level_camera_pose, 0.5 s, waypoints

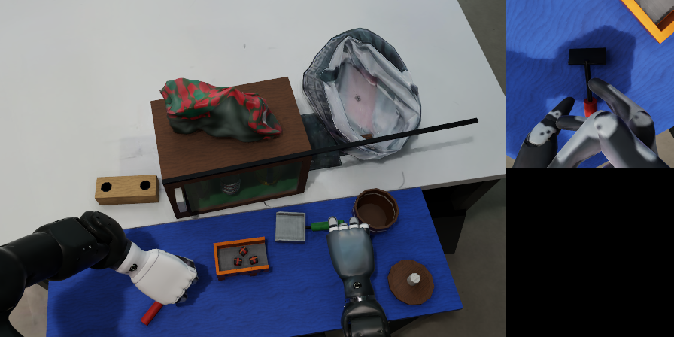R 168 913 340, -46 68 57, -23 -71 66, 30, tips -74 88 152, -81 138 161, -83 101 130, -110 121 131, -97 103 84. L -152 912 231, -16 99 0, 76 12 -64, 32, tips 65 94 155, 69 148 160, 74 111 130, 101 133 132, 88 112 84. Camera 957, 0 89 46, 100 0 0
R542728335454568557477429566030t500500500i500500500m500500500r500500500l500500500 L462728308484599500576512436032t500500500i500500500m500500500r500500500l500500500

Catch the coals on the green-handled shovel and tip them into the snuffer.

R540732338454568557477429566000t500504499i501493498 L462728308483599500575513435031
